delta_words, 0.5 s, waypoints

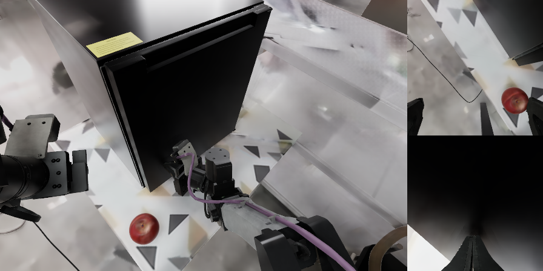R -57 551 297, -81 33 49, 57 20 80, 0. L -241 378 178, -12 87 47, 98 2 20, 90. Camera 697, 7 80 60, 100 -8 0

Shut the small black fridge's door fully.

R right 20 up 10 near 40 tipnear 1 ccw 2 open 15 L right 0
